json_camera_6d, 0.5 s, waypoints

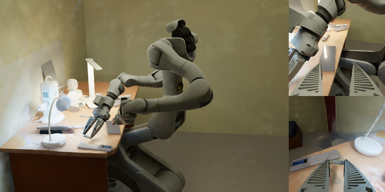R -304 205 1684, -42 78 -46, -85 -17 49, 46. L -121 148 1712, -14 26 95, 98 -6 16, 93. Base. Camera 818, 0 -94 -34
{"right": {"position": [-0.304, 0.205, 1.684], "rotation": [-0.307, -0.598, -0.740, -0.852, -0.174, 0.493], "gripper": 0.046}, "left": {"position": [-0.121, 0.148, 1.712], "rotation": [-0.100, -0.963, 0.252, 0.985, -0.060, 0.163], "gripper": 0.093}, "base": [0.000, 0.000, 0.000]}

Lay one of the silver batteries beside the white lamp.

{"right": {"position": [-0.309, 0.220, 1.678], "rotation": [-0.290, -0.598, -0.747, -0.863, -0.174, 0.475], "gripper": 0.040}, "left": {"position": [-0.121, 0.148, 1.712], "rotation": [-0.100, -0.963, 0.251, 0.985, -0.059, 0.165], "gripper": 0.094}, "base": [0.000, 0.000, 0.000]}
